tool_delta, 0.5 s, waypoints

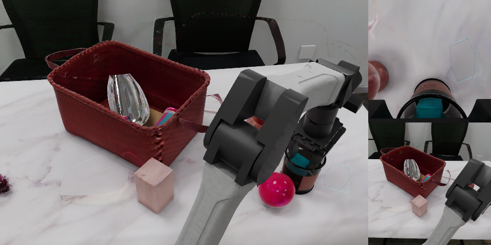R 269 599 521, 16 96 23, 72 5 -70, 37. Camera 675, 0 68 74, 100 0 0

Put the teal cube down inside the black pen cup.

R507503493500506500515
